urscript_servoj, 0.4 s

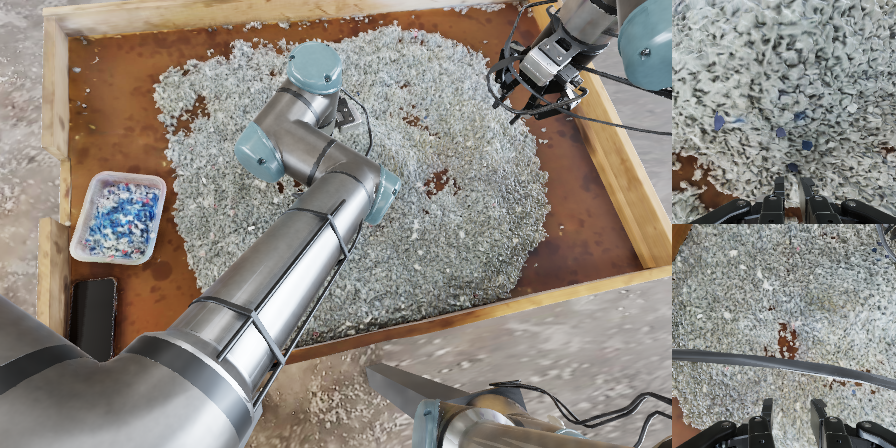R joints 67 -83 93 -100 -90 38, 548 -389 250, 0 0 -100, 87 48 0, 34. L joints 47 -54 86 -122 -90 -144, 595 -57 36, 1 0 -100, -98 -19 -1, 16. Camera 252 19 730, 28 -14 -95, -20 -98 9
servoj([1.1738, -1.4447, 1.6264, -1.7509, -1.5699, 0.6707]) # right
rq_move(155) # right
servoj([0.8253, -0.9448, 1.5013, -2.1321, -1.5673, -2.5053]) # left
rq_move(209) # left

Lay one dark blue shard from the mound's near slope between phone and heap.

servoj([0.8234, -0.9153, 1.5026, -2.1552, -1.5720, -2.4982]) # left
rq_move(208) # left
